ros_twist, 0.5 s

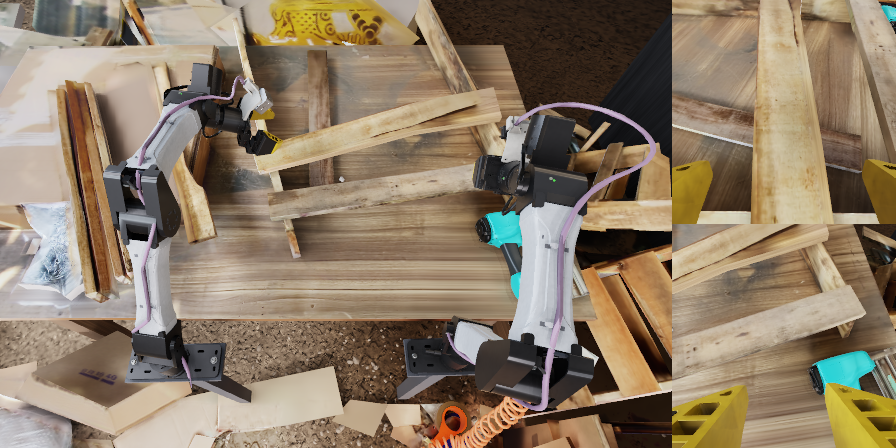R 294 -375 303, 69 -9 -72, -14 -99 0, 48. L 514 95 209, 22 -83 -52, -96 -27 3, 94. Camera -162 -50 903, 50 0 -87, -2 -100 -1

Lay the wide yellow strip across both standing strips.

finished: true
